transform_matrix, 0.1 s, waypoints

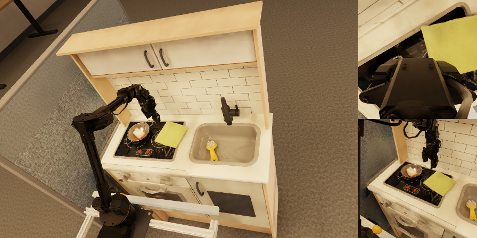R 386 20 70, 0 1 -100, -50 -87 -1, 54. Camera -202 -499 766, 59 41 -70, 26 -91 -31
matrix: 0.867 -0.498 0.002 0.386 -0.498 -0.867 0.006 0.020 -0.001 -0.006 -1.000 0.070; gripper: 0.054

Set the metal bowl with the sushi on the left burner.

matrix: 0.843 -0.537 0.008 0.395 -0.537 -0.843 -0.002 0.042 0.007 -0.003 -1.000 0.069; gripper: 0.056
